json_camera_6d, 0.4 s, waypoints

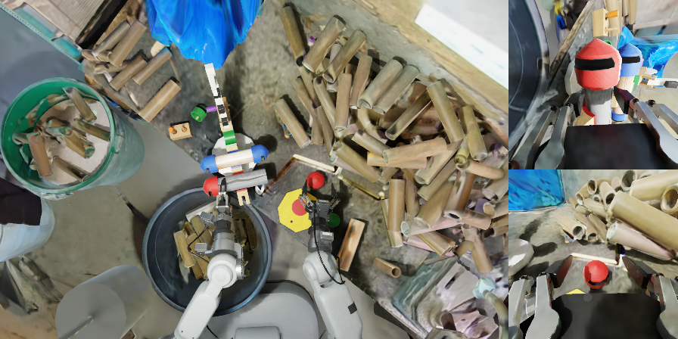R 227 44 1223, 10 -85 52, 99 12 -1, 91. L -97 53 1191, 1 -82 57, -12 -57 -81, 52. Camera 1321, 0 -8 -100
{"right": {"position": [0.227, 0.044, 1.223], "rotation": [0.056, -0.520, -0.852, 0.993, 0.118, -0.007], "gripper": 0.091}, "left": {"position": [-0.097, 0.053, 1.191], "rotation": [-0.993, 0.063, 0.100, -0.118, -0.568, -0.815], "gripper": 0.052}}

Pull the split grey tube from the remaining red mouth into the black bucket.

{"right": {"position": [0.173, 0.054, 1.199], "rotation": [0.431, -0.551, -0.715, 0.902, 0.253, 0.349], "gripper": 0.091}, "left": {"position": [-0.097, 0.053, 1.191], "rotation": [-0.993, 0.062, 0.100, -0.117, -0.568, -0.815], "gripper": 0.010}}
